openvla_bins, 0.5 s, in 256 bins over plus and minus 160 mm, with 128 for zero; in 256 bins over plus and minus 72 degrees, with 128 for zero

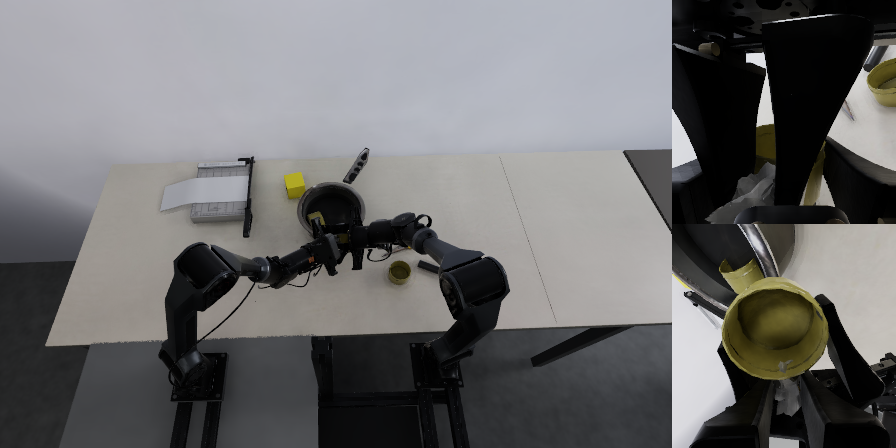R -2 40 998, -75 7 66, 5 100 -5, 21. L 23 36 1028, 76 -36 55, 29 93 21, 61. Camera 1031, 0 -53 -85

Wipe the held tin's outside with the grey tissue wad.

127 126 128 184 122 71 0 128 127 128 128 128 129 54
